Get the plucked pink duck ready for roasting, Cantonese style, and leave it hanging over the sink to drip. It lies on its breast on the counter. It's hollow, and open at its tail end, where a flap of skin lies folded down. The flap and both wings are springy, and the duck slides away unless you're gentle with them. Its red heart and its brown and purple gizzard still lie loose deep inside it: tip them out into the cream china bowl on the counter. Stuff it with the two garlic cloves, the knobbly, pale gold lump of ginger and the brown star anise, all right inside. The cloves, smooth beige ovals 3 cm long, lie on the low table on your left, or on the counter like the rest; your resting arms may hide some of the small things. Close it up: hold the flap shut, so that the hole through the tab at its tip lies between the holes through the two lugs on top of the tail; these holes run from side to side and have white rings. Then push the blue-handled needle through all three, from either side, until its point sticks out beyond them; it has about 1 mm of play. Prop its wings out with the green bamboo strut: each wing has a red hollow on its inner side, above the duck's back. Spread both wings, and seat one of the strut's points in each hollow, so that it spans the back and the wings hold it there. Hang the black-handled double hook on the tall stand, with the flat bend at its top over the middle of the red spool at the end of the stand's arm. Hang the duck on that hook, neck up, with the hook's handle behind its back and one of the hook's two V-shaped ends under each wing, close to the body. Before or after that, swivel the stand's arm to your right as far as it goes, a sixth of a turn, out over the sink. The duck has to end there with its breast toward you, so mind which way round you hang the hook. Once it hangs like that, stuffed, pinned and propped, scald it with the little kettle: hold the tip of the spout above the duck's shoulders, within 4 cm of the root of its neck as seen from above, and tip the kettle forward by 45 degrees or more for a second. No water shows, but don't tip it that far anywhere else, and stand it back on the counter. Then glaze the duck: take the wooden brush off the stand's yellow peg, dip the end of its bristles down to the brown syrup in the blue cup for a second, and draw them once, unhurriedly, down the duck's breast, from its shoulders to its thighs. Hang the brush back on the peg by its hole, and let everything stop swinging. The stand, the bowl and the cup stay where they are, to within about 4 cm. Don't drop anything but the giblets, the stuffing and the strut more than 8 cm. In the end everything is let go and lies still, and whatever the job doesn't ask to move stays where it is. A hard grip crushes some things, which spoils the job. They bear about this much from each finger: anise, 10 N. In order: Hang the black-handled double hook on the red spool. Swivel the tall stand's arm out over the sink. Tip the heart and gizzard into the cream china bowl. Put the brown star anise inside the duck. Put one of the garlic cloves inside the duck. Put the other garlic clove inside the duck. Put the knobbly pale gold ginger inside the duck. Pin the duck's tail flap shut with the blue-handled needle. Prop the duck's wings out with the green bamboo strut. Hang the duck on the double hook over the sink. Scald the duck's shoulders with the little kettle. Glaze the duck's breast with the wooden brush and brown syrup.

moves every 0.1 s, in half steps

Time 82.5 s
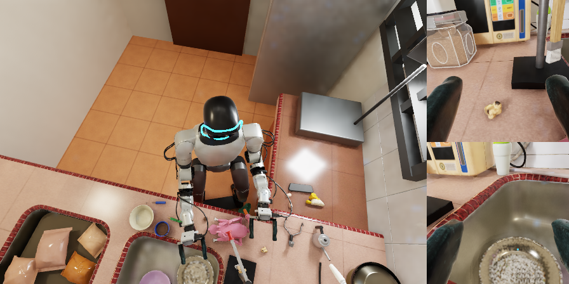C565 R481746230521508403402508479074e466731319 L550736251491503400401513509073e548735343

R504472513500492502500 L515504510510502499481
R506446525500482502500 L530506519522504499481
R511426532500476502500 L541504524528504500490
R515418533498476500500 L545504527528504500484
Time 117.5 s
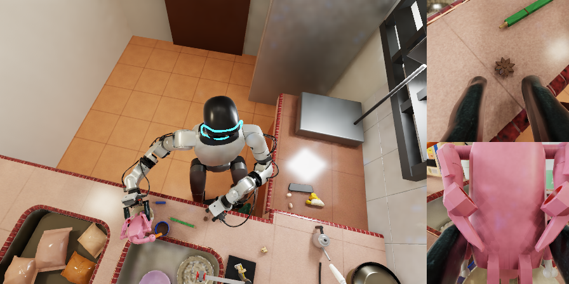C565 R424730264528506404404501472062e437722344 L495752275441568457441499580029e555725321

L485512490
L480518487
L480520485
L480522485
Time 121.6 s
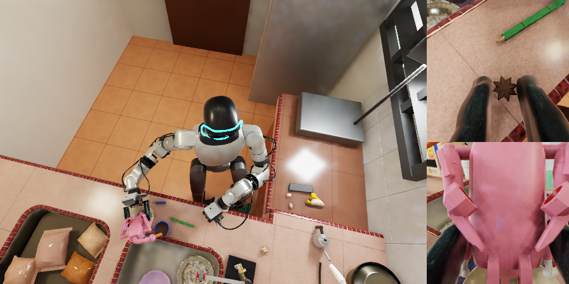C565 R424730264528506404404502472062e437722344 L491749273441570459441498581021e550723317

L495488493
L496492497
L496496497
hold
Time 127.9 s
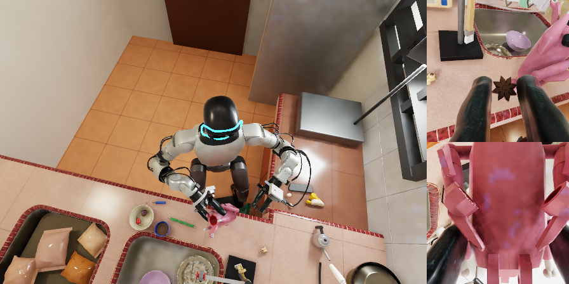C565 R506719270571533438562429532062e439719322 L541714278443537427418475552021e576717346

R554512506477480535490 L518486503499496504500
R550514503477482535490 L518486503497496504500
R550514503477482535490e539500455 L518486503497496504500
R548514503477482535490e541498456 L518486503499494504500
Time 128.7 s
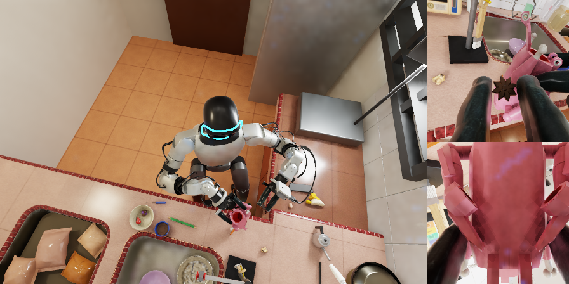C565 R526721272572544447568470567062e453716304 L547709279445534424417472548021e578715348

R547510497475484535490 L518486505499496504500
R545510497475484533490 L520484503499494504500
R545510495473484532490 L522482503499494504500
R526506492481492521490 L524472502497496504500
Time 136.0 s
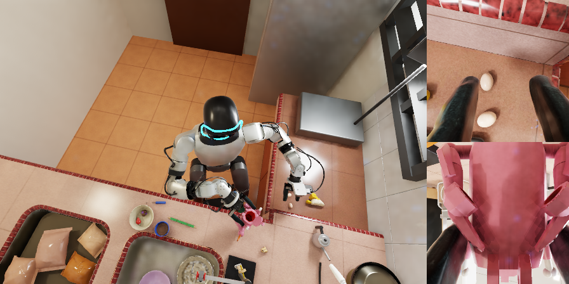C565 R535722272569550448562497578062e463710297 L593764295497572430400497501043e571718364

L513542508514496500500
L513536510512496498500
L509532509510496499500
L507524507508498499500
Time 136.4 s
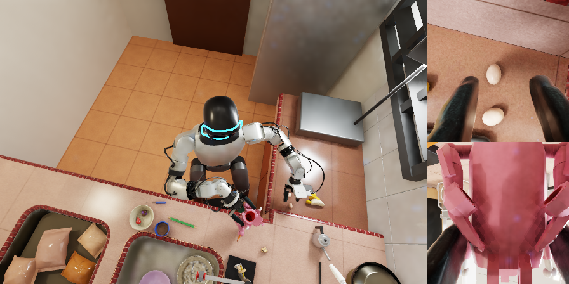C565 R535722272569550448562497578062e463710297 L596770296500576436400497497043e572720360

L503522505508498499500
L503520507508500499500
L505518507506498499500
L505520509506498499500
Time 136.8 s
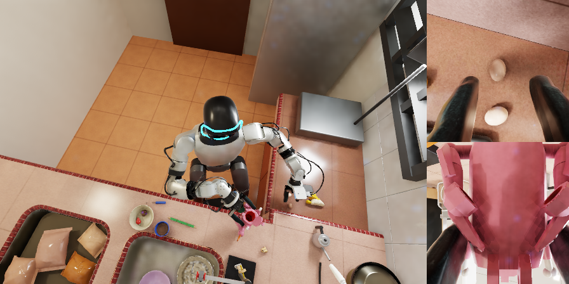C565 R535722272569550448562497578062e463710297 L597773296501579438400498495043e572720359

L501512504
L499506504
L498502502
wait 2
L497502504
hold
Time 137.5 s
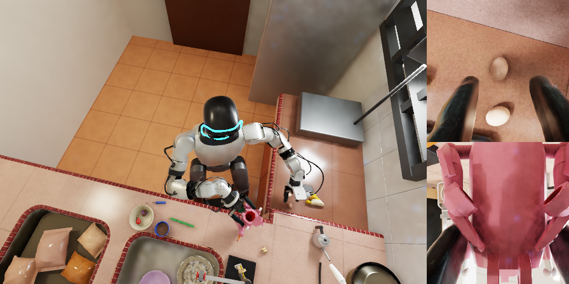C565 R535722272569550448562497578062e463710297 L597774296502579439400498495043e572720358

hold
hold
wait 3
L503510492502502500500
L504520484
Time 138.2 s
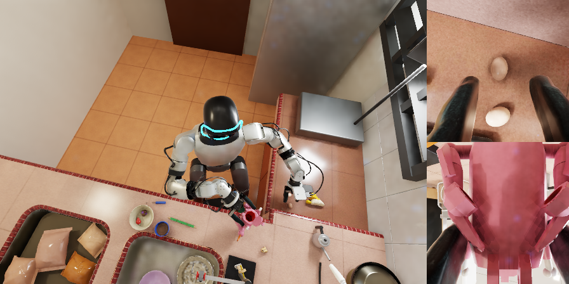C565 R535722272569550448562497578062e463710297 L597775296502579439400499495043e572720358

L505528481502504500495
L505530482500504500495
L503532482502504502494
L503534482502504502500
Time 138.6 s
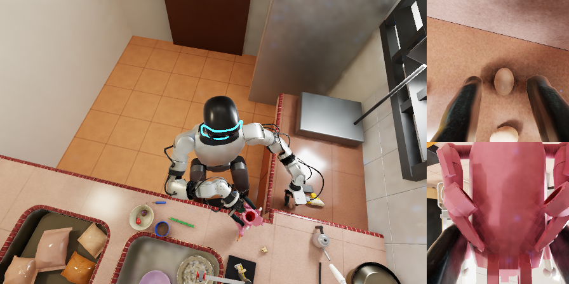C565 R535722272569550448562497578062e463710297 L599779292500579439400499498038e572722351

L499524490
L498514500
L496506499500502500494
L496502497500500500494
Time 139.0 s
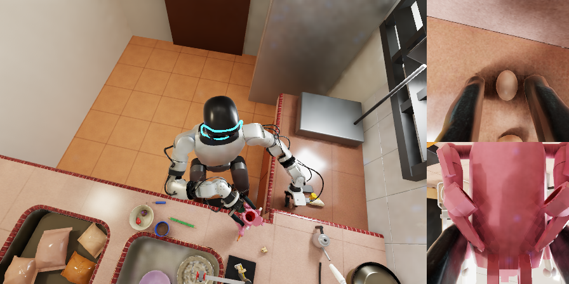C565 R535722272569550448562497578062e463710297 L599782291500580440400499499033e572722348

L496502497500500502488
L494502497500500502488
L496502499500500502488
L498500498500500500488
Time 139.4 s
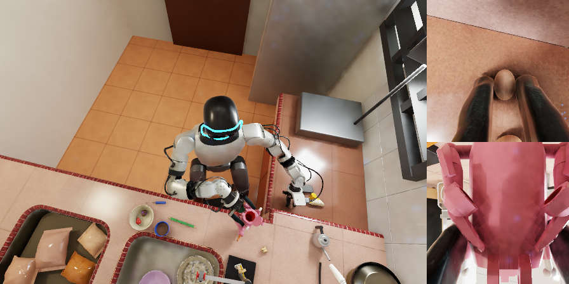C565 R535722272569550448562497578062e463710297 L599782291500580440400499499018e572722348

L498500498500500500490
L498500498500500500490
L498500498500500500494
L498500498500500500494
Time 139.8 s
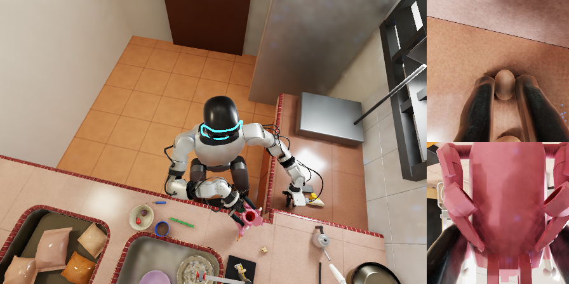C565 R535722272569550448562497578062e463710297 L599782291499580440400499499017e572722348

L498500498500500502494
L500500500500500502504
L493454509494502501500
L487410516490506501500
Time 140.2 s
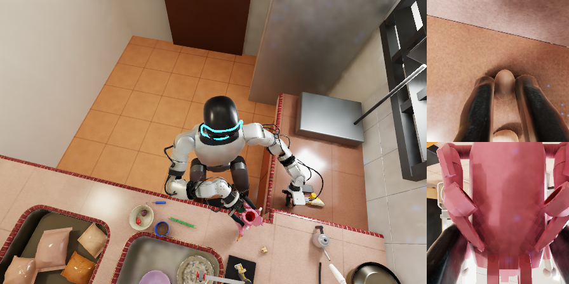C565 R535722272569550448562497578062e463710297 L598779293498580440400498500017e572721351

L468374511478512501500
L456362497463518503500
L446362494461520506500
L447358488460518508500
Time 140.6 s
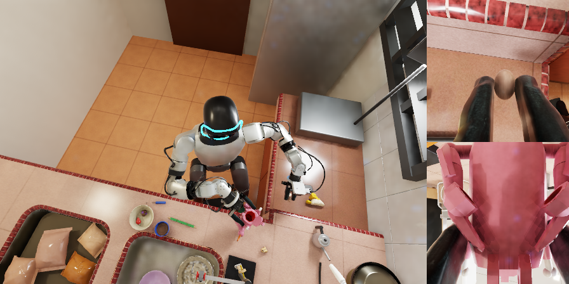C565 R535722272569550448562497578062e463710297 L590759296489569428401495510017e573716366

L443362477466516513500
L439370473471516518500
L436376470478516523500
L433382472482514526500
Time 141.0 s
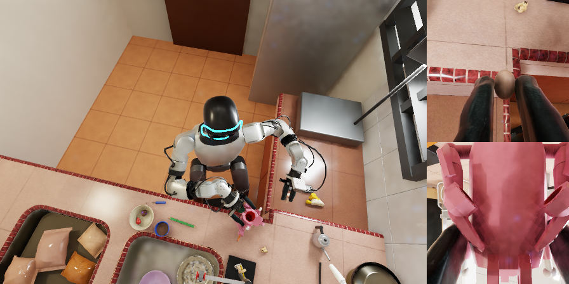C565 R535722272569550448562497578062e463710297 L578737290474554420403486522017e574712368

L434384470482514526500e513502468
L434386470482514526500e514506458
L435390474484514526500
L433396478488514528500
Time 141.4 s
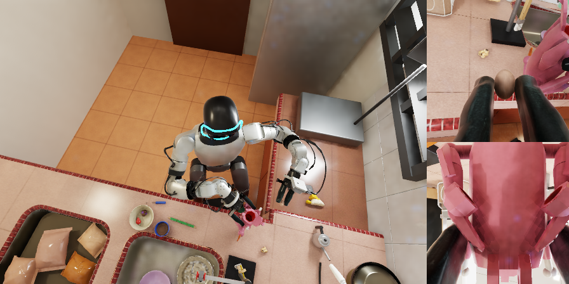C565 R535722272569550448562497578062e463710297 L566716283459539418409475533017e577712359

L421406474489520521500
L411420473492526513500
L412456477498532500500
L416484479503532492500
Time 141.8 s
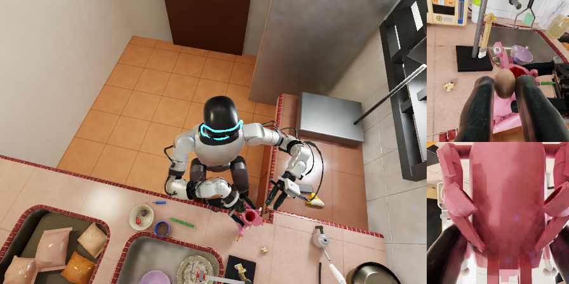C565 R535722272569550448562497578062e463710297 L550702278443532424418474550017e580709347

L444502486503522490500
L452506485503520490500
L458508484502518488500
L461504480500516488500
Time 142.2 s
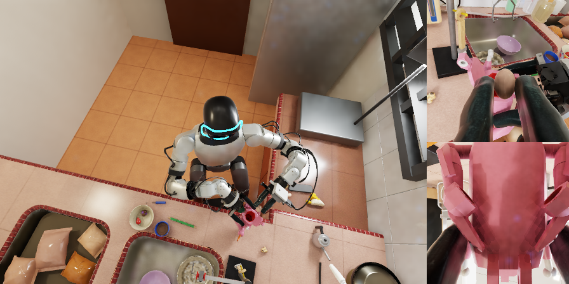C565 R535722272569550448562497578062e463710297 L539703276435537434424480562017e581706340

L472506484501510492500
L483510481501504496500
L491512480
L495510479
